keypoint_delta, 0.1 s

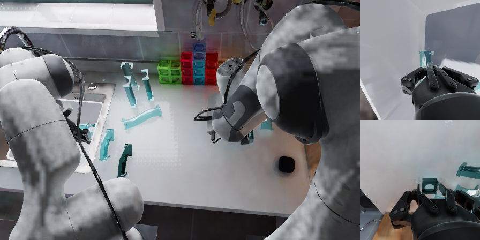R 176 894 499, 24 97 -3, 9 1 100, 64. L -455 1092 591, 50 87 -5, -86 50 9, 6. Camera 1117, -5 84 53, 100 6 0

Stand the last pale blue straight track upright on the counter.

R500500498500499494501500503 L500500500506497499495503500
